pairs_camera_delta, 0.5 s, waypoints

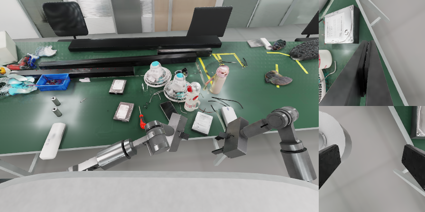R 289 198 765, -34 48 81, 39 -71 58, 74. L 136 155 798, 51 26 82, -33 94 -9, 0. Base. Head 0 52. Camera 821, 1 -63 -77

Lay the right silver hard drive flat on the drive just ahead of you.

R: position x=+0 y=+0 z=+0 rotation rx=+0.0 ry=+0.1 rz=+0.1 grip=-2 | L: position x=+0 y=+0 z=+0 | base forward=+23 left=-8 turn_left=-0.5
